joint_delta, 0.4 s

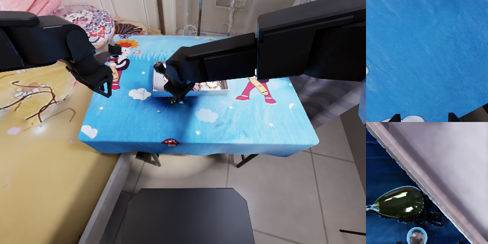R joints -78 8 108 -81 -83 -25 64, 579 30 35, 15 0 -99, 78 -61 12, 31. L joints 87 -54 -104 106 88 18 -73, 523 262 123, 1 0 -100, -57 -82 0, 29. Torso joints 160. Base. Camera 217 26 469, 50 -1 -87, -1 -100 0

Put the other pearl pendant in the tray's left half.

R509497504510503504493502 L500500500500500500500501 B500500500
